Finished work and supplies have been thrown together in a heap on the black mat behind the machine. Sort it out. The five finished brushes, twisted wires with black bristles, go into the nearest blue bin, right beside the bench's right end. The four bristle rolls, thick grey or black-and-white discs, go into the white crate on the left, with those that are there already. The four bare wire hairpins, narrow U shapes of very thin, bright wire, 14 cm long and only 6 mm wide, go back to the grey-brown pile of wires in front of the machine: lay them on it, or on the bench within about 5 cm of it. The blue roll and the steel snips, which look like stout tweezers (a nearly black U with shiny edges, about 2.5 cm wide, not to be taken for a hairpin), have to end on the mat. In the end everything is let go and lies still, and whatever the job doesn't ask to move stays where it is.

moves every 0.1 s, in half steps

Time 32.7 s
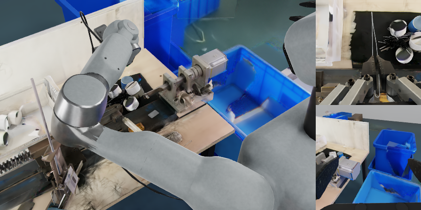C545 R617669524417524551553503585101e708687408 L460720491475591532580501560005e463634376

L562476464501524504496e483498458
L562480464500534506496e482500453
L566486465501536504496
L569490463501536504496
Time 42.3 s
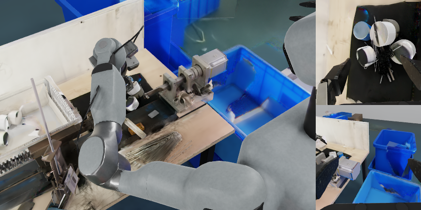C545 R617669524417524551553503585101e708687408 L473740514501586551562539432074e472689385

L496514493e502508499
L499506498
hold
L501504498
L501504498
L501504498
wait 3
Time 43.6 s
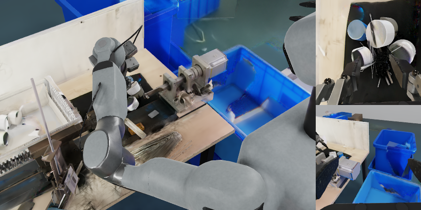C545 R617669524417524551553503585101e708687408 L473745516503589546561534429038e475688390

L489528524487504501478
L493534519492502500489
L492532514
L495530509
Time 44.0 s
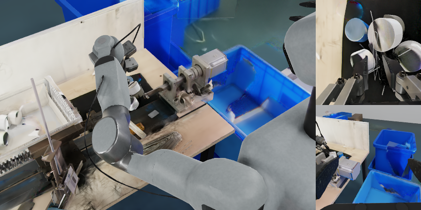C545 R617669524417524551553503585101e708687408 L472751520504591541560531426022e480686397

L498526508
L500520506e504492507
L498516506e502490507
L495512505
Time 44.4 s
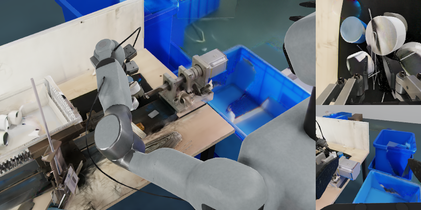C545 R617669524417524551553503585101e708687408 L472755521504591541560531426022e481686399

L496510507
L500512506
L501508504
L499504502500500500477
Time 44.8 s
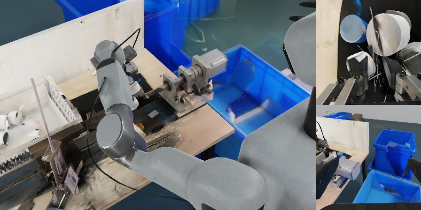C545 R617669524417524551553503585101e708687408 L472757522503591541560531426017e482686400

L501502502500500500477
L501502502500500500488
hold
hold
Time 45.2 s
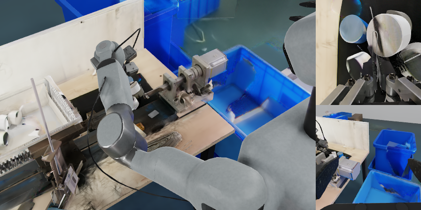C545 R617669524417524551553503585101e708687408 L472757522503591541560531427004e482685400

hold
L507486504
L514470508
L521466512
L525470515
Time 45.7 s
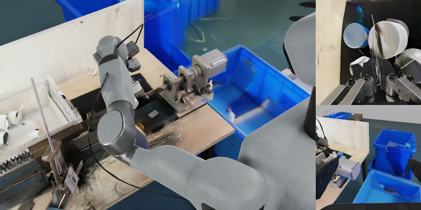C545 R617669524417524551553503585101e708687408 L475753523504591541561531426004e483684401

L527476514
L527476514
L525476515
L523476515
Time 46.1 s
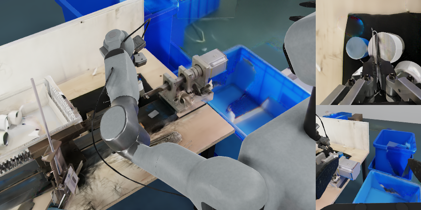C545 R617669524417524551553503585101e708687408 L481749526504591541560530426004e484682403

L522468510
L519458507
L514434502e482462499
L510416494e473452492
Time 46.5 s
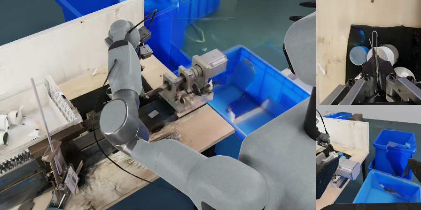C545 R617669524417524551553503585101e708687408 L486740526505591541561530426004e483678404

L505404481
L514402471
L513438483
L505474497
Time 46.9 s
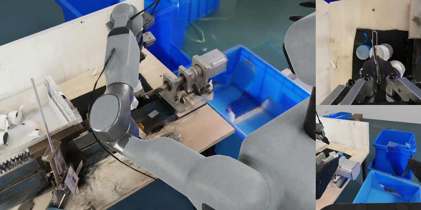C545 R617669524417524551553503585101e708687408 L488725523504591541560531426004e478671401

hold
hold
hold
hold
hold
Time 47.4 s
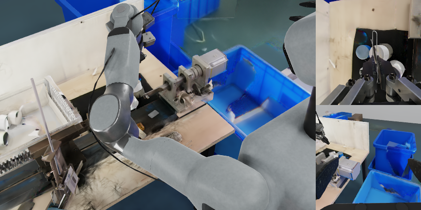C545 R617669524417524551553503585101e708687408 L487725523504591541560531426004e478671401

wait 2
L513492477490502499497
L528482454478506498497
L533474449475508499497
L531474449475506499497e503432511
